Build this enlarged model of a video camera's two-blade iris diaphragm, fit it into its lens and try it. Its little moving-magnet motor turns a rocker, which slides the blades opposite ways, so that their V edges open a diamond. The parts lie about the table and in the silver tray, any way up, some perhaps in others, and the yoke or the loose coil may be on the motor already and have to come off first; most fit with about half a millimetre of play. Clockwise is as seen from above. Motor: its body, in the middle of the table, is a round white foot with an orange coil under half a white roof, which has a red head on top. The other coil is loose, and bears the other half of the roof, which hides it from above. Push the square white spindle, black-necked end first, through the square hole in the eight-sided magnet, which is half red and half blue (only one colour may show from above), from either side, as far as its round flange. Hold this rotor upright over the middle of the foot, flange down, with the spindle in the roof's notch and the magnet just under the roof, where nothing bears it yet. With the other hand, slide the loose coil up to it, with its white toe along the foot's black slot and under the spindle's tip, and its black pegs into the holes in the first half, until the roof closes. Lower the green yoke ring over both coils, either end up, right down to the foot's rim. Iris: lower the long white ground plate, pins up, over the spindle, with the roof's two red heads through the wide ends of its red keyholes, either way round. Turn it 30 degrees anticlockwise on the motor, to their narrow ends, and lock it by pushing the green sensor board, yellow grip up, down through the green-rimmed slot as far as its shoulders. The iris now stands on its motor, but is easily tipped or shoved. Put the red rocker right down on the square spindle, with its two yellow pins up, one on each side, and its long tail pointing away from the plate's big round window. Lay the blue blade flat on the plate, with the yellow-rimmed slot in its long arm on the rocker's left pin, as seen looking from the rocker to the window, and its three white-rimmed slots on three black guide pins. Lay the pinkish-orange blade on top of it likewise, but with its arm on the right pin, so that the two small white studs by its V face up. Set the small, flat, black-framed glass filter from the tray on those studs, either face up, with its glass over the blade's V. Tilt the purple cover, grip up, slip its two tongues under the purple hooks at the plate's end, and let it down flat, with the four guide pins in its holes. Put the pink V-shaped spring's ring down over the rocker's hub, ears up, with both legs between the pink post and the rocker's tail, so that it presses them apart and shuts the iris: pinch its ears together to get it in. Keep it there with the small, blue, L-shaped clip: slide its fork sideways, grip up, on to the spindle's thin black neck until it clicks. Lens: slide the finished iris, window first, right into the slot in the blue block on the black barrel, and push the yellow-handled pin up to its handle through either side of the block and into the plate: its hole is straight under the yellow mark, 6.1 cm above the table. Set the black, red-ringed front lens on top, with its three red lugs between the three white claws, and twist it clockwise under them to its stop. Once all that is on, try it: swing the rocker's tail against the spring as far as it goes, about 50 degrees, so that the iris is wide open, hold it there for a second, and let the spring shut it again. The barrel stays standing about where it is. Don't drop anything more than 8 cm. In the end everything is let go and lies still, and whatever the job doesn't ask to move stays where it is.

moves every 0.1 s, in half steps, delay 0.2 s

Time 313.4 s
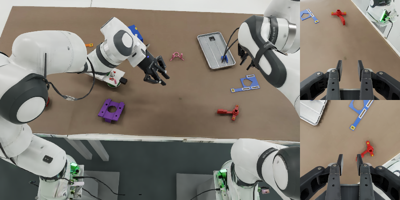C564 R603701386500600501569500428030e595622266 L524725380568567470457504410034e418622316

L598516499496494496500
L602516500496492496500
L610518497497492494500
L596516500494492494500
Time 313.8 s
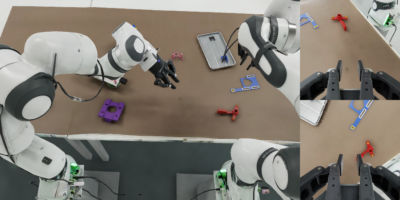C564 R603701386500600501569500428030e595622266 L535727377568567470457504410034e422624319

L598518499494494494500
L600520499494494494500
L610522497496492493500
L596518500494492494500
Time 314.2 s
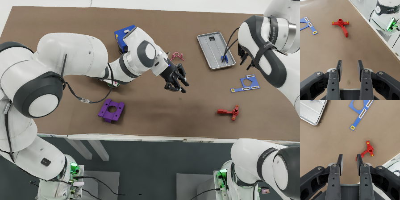C564 R603701386500600501569500428030e595622266 L546729374569566470457504410034e426627323

L600520499494492494500
L603522499494492494500
L612524496496492493500
L595522499496494496500
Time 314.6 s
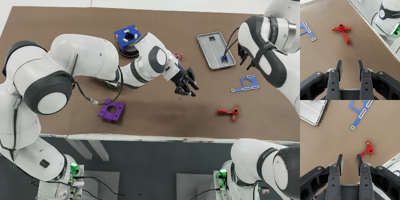C564 R603701386500600501569500428030e595622266 L557731370569566471458505410034e432631326

L599524497496494496500
L600526499496494496500
L609530496496494496500
L592528502497494497500
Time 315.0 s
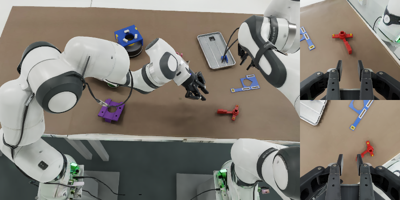C564 R603701386500600501569500428030e595622266 L569734367571564471458505409034e438635329

L595532502497494497500
L598534502497494497500
L600536499497494497500
L585532503497494497500
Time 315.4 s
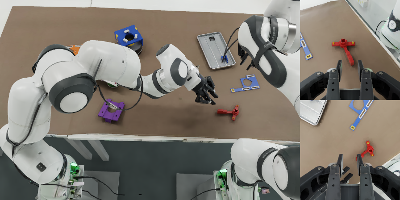C564 R603701386500600501569500428030e595622266 L580737363572564471459505409034e445640332

L579534506497494497500
L571532509499494499500
L565530511499494499500
L559528514499494499500
